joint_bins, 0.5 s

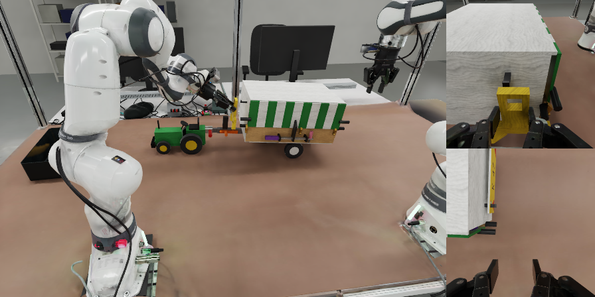R joints -16 -32 19 -135 11 106 -2, 399 -472 364, 0 0 -100, 3 -100 0, 46. L joints -36 15 11 -113 -74 124 117, 525 102 263, -7 -83 -56, -100 7 3, 38. Camera -546 287 723, 84 -11 -53, -13 -99 1

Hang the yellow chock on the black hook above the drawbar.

128 128 128 128 128 128 128 138 130 128 126 128 128 128 129 0
